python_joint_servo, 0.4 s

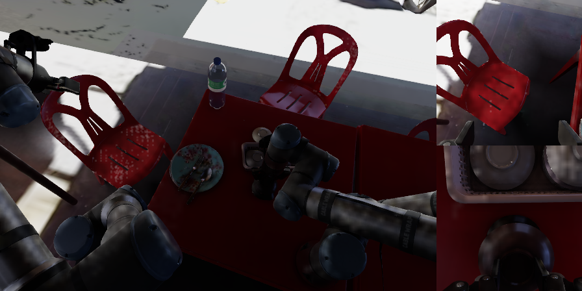R joints -32 -72 -141 -57 90 53, 271 -203 89, 0 0 -100, 8 -100 0, 40. L joints -43 -52 -110 -87 70 41, 368 450 423, 48 1 -88, 2 -100 0, 87. Camera -124 -36 974, 52 3 -85, 6 -100 1
right.servo_j([-0.559, -1.264, -2.462, -0.986, 1.577, 0.924])
right.gripper.move(0.040)
left.servo_j([-0.755, -0.916, -1.923, -1.511, 1.228, 0.723])
left.gripper.move(0.087)

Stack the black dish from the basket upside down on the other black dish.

right.servo_j([-0.561, -1.336, -2.512, -0.865, 1.577, 0.922])
right.gripper.move(0.028)
